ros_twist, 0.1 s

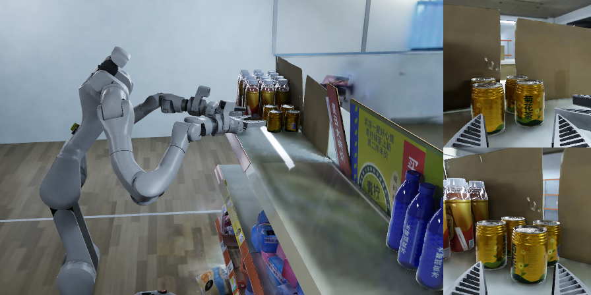R 557 25 431, 83 54 -12, 54 -84 -2, 78. L 513 138 439, 93 -35 -7, -35 -94 1, 79. Camera 160 -1759 975, 13 93 -34, 99 -14 0

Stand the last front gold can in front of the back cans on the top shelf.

right_twist: {linear: {x: 0.000, y: 0.000, z: 0.000}, angular: {x: 0.00, y: 0.00, z: 0.00}}
right_gripper: {position: 0.080}
left_twist: {linear: {x: 0.000, y: 0.000, z: 0.000}, angular: {x: 0.00, y: 0.00, z: 0.00}}
left_gripper: {position: 0.080}
